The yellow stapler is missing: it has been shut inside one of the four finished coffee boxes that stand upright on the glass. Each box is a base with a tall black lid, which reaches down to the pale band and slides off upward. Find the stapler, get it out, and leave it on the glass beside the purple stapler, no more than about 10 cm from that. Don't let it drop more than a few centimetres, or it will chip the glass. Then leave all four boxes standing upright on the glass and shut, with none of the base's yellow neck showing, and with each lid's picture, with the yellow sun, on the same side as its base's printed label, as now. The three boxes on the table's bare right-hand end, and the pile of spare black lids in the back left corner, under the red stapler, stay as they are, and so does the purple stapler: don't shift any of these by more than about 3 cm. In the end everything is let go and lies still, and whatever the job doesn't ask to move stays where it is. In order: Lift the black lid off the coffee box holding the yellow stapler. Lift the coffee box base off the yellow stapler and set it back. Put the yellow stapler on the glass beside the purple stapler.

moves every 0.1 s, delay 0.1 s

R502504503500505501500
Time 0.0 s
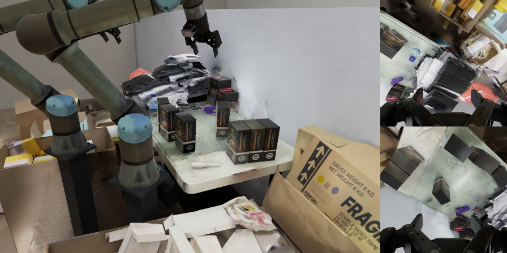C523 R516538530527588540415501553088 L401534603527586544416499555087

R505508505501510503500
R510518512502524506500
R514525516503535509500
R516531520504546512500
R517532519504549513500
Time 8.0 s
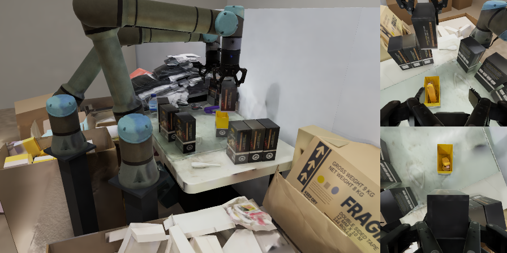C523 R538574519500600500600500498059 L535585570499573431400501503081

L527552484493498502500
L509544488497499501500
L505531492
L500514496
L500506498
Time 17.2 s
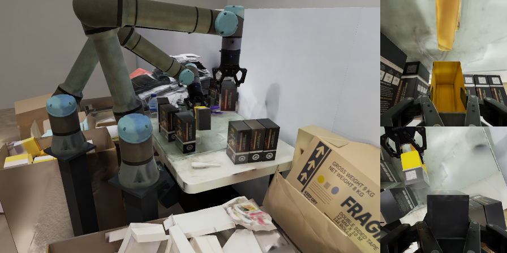C523 R538574519500600500600500498059 L512611552517564425597503525054

L506489502527477520490
L507490503522473520490
L507494504516469520490
L507494503513467519490
L507496504509465518490
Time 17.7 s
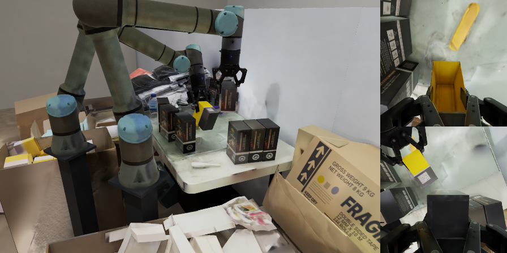C523 R538574519500600500600500498059 L515607553516590458574517565054

L508495503507464517490
L508497504505463516490
L507498503505463515490
L507499504503462514490
L507499503502462514490
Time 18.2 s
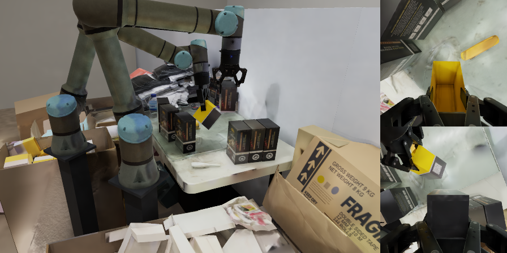C523 R538574519500600500600500498059 L519605554511596476514523596054

L507500503501461514490
L507501503502462514490
L508501503501462514490
L508501504500462514490
L509502504498462515490
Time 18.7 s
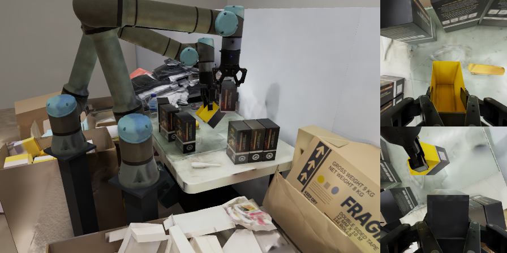C523 R538574519500600500600500498059 L522605555504598481458519589054

L510502504498462515490
L512503504496463516490
L512503505494463516490
L516504506489465516490
L518505507485465515490
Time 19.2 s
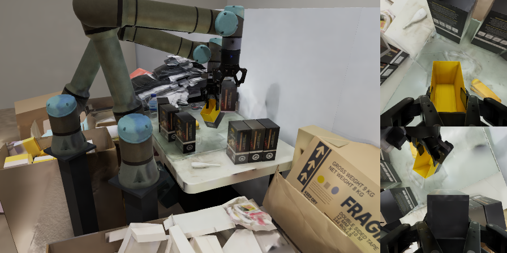C523 R538574519500600500600500498059 L527605557493596472413508549054

L522508507478470513490
L523511507472473512490
L524518507470478509490
L523524508471479508490
L515526505482487505490
